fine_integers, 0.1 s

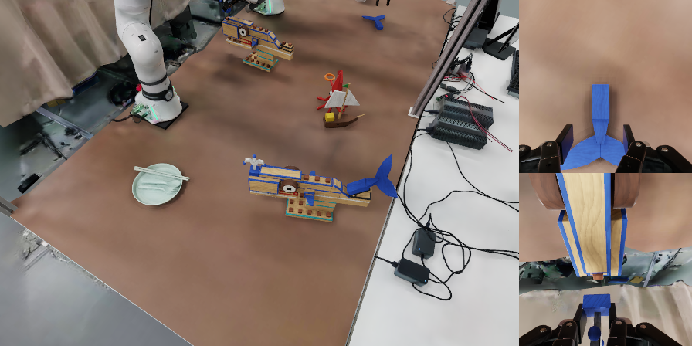R 6 18 237, -70 3 -71, -5 -100 0, 28. L 619 679 112, 17 -29 -94, -85 -52 1, 58. Camera 838 -1160 901, -28 50 -82, 88 48 -1
631,1794,23692,-28895,691,11830,2819,61940,67888,11247,25632,-14341,4402,5766

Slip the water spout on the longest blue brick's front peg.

733,1838,22597,-28827,675,12074,8,61920,67892,11250,25624,-14365,4402,5799
